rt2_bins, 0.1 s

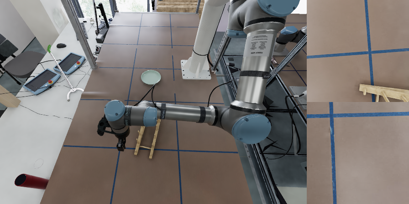R 422 -882 187, -6 -2 -100, -2 -100 3, 88. L 529 828 249, 3 1 -100, -8 -100 -1, 79. Camera 369 1106 1013, 2 -57 -82, -100 -3 0

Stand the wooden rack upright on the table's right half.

0 128 128 128 128 128 128 0 123 112 115 125 147 136 144
